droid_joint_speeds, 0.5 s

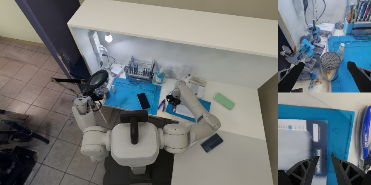R joints -56 -33 45 -92 -33 -47 83, 392 -318 21, 0 0 -100, 34 94 0, 29. L joints 93 -82 -117 -119 27 51 -64, 465 294 163, 79 -23 -57, -29 -96 -2, 82. Camera -200 -25 1215, 52 0 -85, -4 -100 -2

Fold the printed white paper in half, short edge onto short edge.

[0.18, 0.08, -0.28, 0.02, -0.01, 0.07, -0.18, 0.65, 0.00, 0.00, 0.00, 0.00, 0.00, 0.00, 0.00, 0.00]
